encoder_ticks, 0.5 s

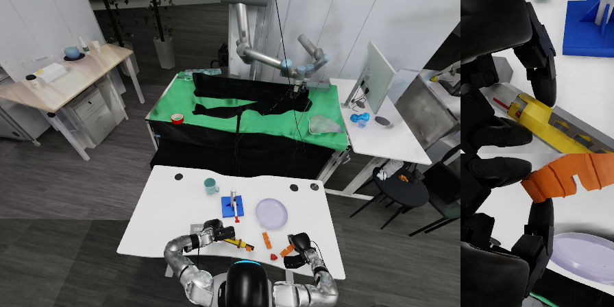R joints -9 -70 41 22 -33 -14 -28, 257 -291 48, 10 -1 -99, 83 55 8, 23, tips -9 70 130, -8 102 128, -48 45 62. L joints -53 54 -79 -14 -39 49 24, 270 98 83, -27 -29 -92, -96 19 22, 27, tips 5 -72 131, 6 -103 130, -40 -46 63. Camera -86 56 1163, 66 2 -75, 5 -100 2
1951,1248,2519,2297,1674,1884,1732,23,-9,70,130,-8,102,128,-48,45,62,1443,2664,1148,1889,1606,2602,2321,27,5,-72,131,6,-103,130,-40,-46,63

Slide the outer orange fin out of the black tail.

1904,1319,2530,2424,1729,1877,1819,0,-9,69,130,-8,102,128,-48,45,62,1443,2664,1148,1889,1606,2602,2321,0,5,-72,130,6,-104,130,-40,-46,63
